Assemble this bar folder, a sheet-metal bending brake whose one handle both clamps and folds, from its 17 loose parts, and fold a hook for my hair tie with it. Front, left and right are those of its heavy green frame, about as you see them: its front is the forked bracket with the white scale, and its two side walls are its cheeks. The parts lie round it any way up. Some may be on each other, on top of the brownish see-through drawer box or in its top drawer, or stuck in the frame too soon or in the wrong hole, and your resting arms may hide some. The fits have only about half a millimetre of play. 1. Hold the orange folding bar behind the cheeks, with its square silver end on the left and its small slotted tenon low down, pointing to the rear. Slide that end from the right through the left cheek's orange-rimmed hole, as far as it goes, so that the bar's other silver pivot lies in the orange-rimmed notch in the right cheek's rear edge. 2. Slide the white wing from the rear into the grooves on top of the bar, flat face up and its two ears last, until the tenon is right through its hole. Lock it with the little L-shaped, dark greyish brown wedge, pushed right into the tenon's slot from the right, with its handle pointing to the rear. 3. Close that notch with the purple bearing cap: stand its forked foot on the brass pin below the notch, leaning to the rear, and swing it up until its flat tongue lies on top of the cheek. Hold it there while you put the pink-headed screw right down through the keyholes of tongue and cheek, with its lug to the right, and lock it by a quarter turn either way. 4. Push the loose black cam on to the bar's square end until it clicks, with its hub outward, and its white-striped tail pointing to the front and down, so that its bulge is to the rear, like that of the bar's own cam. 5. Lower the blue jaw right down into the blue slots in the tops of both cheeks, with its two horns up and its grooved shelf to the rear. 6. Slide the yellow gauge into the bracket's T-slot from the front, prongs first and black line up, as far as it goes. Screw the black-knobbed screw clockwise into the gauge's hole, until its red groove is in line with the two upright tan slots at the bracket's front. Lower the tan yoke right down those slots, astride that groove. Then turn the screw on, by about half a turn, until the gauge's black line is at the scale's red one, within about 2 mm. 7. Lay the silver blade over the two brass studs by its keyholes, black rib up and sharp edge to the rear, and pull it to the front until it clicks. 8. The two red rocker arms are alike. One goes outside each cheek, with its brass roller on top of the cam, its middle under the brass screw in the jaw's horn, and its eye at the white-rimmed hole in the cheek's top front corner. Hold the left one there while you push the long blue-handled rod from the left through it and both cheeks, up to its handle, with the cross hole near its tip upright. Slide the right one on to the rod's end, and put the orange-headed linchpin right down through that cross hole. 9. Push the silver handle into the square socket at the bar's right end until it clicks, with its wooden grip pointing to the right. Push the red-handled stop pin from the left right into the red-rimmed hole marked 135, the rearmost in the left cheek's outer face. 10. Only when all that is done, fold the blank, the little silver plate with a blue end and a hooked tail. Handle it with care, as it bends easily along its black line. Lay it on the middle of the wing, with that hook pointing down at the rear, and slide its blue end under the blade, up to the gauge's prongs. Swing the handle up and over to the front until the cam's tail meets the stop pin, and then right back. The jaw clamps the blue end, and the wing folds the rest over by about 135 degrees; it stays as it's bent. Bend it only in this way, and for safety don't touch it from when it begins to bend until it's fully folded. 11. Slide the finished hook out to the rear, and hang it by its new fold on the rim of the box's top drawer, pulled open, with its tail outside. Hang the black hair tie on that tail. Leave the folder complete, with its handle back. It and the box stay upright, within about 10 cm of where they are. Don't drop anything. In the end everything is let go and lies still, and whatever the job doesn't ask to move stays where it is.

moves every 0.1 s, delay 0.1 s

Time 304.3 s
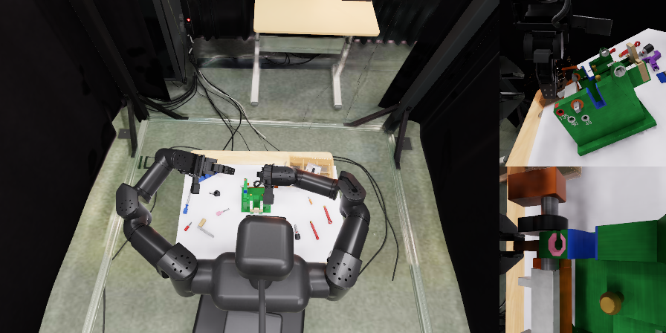C563 R526814400502588547400500504009e596741336 L485789391589545502459579546015e402741324

R502502495499499501492
R499502496
R497502498
R495502499
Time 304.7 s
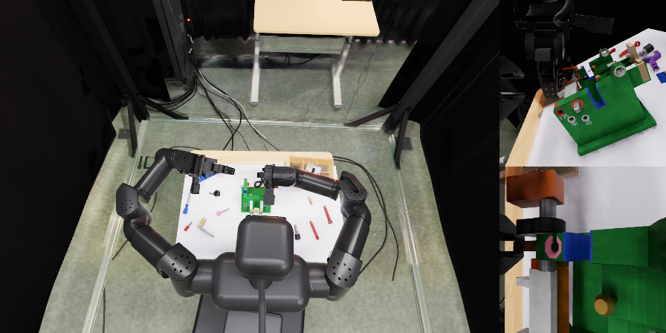C563 R526814399500588547400499503008e597741335 L485789391589545502459579546015e402741324

R493502498
R491502497
R493501498
R494501500
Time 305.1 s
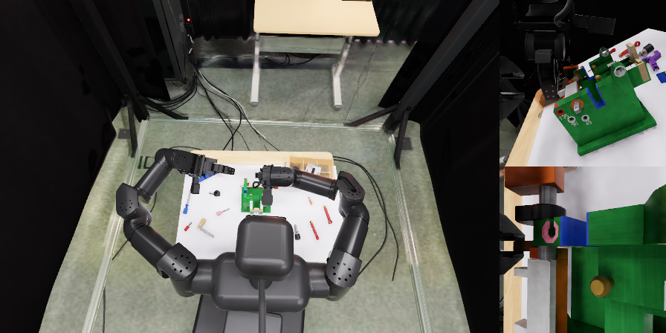C563 R523814399500588547400499503009e595742336 L485789391589545502459579546015e402741324

R494501500
R494501499
R494501499
R494501499
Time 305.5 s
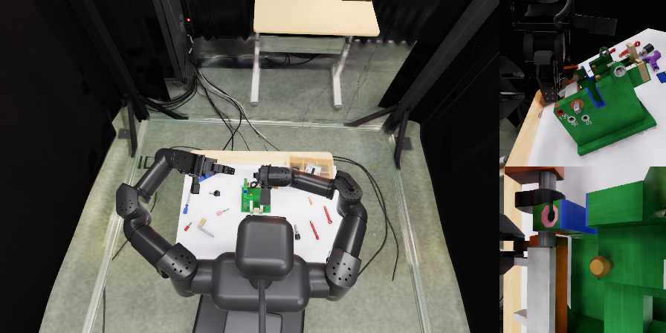C563 R521814399500588547400499503009e593742337 L485789391589545502459579546015e402741324

R494500500
R496500500
R497500499
R497500499
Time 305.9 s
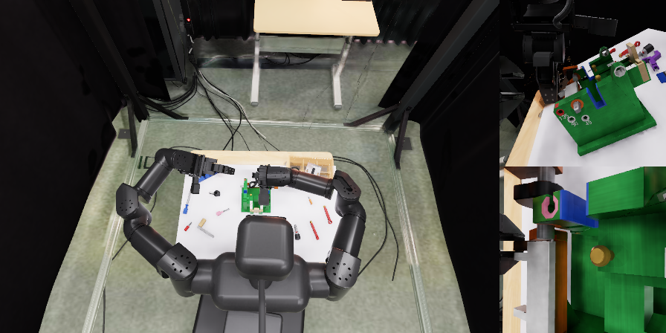C563 R520814399501589547400499503009e592742337 L485789391589545502459579546015e402741324

R497500499
R497500499
R497500499
R497500499
R497500499
R496500499
R495500498
R495500498
R496500498
R496500498
R496500498
R496500498
R496500498
R496500498
R496500498
R496500498500499501514
R496500498500499501508
